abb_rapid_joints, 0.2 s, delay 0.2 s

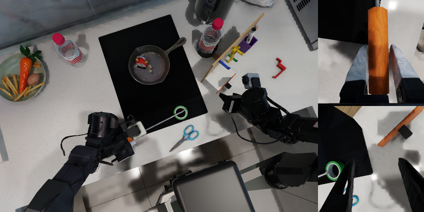R joints 23 78 -22 -19 -15 39, 286 -252 125, 62 8 -78, -30 -89 -33, 48. L joints -34 101 -64 23 -11 51, 283 102 116, 4 -41 -91, -99 -11 1, 22. Camera 230 24 906, 15 -6 -99, -38 -93 0
T_ROB_R: MoveAbsJ [22.6,77.9,-22.4,-18.6,-15.3,39.3], vmax, fine, tool0;
T_ROB_R: g_MoveTo 47.5;
T_ROB_L: MoveAbsJ [-33.6,100.6,-63.6,23.0,-10.8,50.8], vmax, fine, tool0;
T_ROB_L: g_MoveTo 22.4;

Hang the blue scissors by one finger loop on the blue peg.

T_ROB_R: MoveAbsJ [31.3,84.2,-33.9,-0.2,-18.5,60.9], vmax, fine, tool0;
T_ROB_R: g_MoveTo 56.2;
T_ROB_L: g_MoveTo 0.3;
